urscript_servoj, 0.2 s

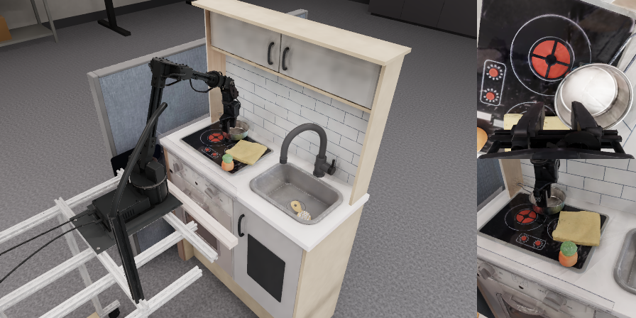R joints 13 23 7 -2 60 85, 351 79 61, 0 0 -100, 95 31 0, 33. Camera -336 -745 727, 53 60 -60, 75 -66 0
servoj([0.2236, 0.4034, 0.1149, -0.0278, 1.0474, 1.4835])
rq_move(105)

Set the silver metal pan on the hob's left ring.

servoj([0.2273, 0.4121, 0.0965, -0.0250, 1.0690, 1.4754])
rq_move(100)
